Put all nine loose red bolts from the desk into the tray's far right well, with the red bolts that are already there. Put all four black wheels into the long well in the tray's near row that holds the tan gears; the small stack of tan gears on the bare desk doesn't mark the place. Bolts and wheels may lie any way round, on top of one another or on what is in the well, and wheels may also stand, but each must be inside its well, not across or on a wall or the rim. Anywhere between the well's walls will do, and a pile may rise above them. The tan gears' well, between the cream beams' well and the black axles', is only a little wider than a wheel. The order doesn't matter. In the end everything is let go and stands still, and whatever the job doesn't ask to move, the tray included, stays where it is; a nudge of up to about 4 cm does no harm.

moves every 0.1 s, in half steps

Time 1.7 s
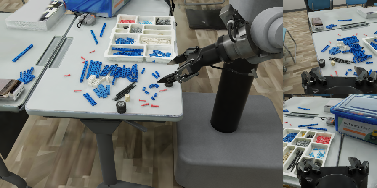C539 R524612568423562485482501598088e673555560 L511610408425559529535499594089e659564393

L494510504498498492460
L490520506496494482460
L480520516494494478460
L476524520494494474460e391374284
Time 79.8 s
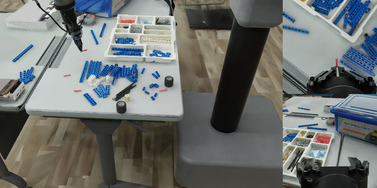C539 R524612568423562485482501598088e673555560 L441631470509599506556500417008e504521420

L476508502492500510509
L486510502494500508500
L488512500494500508500
L494514498494502506500
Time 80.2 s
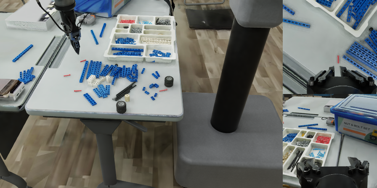C539 R524612568423562485482501598088e673555560 L438633470503600502556500417013e504521423

L494512502496502506500
L494512502496500506500
L496512500496500506500
L496512502496502504500e500514498
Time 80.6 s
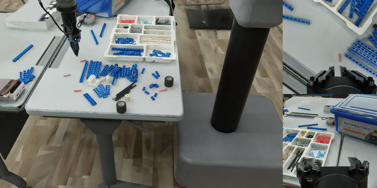C539 R524612568423562485482501598088e673555560 L436635470499600499556500417013e504521423

L498508502e500514498
L502504506
hold
hold
L508494498504498494500
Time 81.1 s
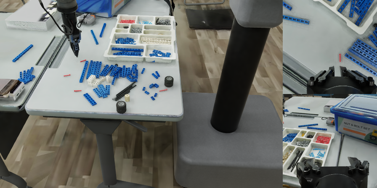C539 R524612568423562485482501598088e673555560 L436635470499600499555500417013e504523423

L518486496510498486500
L512494494510498486500
L504506494508498490500
L506514498506498490500
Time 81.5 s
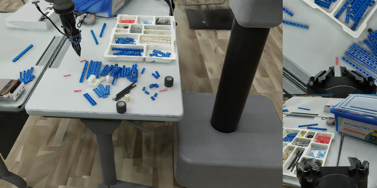C539 R524612568423562485482501598088e673555560 L440634469509599505556499417013e504525422

L508512500506498490500
L504508500506500494500
L500506500
hold
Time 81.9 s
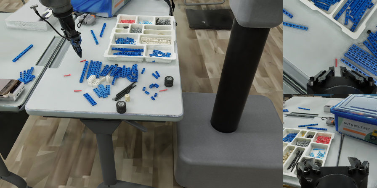C539 R524612568423562485482501598088e673555560 L440636469512599508556500417013e504528423

hold
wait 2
L504504504
L506508504
L506512504
